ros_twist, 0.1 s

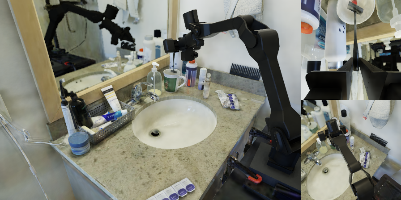R 564 -279 233, 77 -37 -52, 46 89 4, 10. Camera 37 577 524, 54 -67 -51, -78 -62 -1

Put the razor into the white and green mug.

twist: {linear: {x: 0.002, y: 0.001, z: -0.060}, angular: {x: 0.00, y: 0.00, z: 0.00}}
gripper: {position: 0.000}
